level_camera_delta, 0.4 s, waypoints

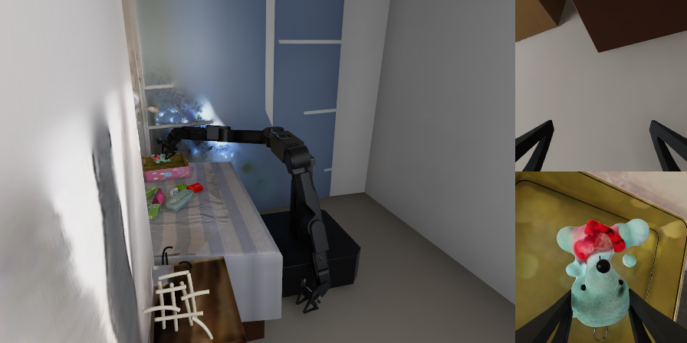R -601 681 1996, -51 86 -6, -56 -28 78, 52. L 231 1288 1321, -71 58 -39, -24 32 92, 99. Base. Camera 796, 0 37 93, 100 0 0

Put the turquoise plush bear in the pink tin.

R486521552500519503459 L500500500 B500500500
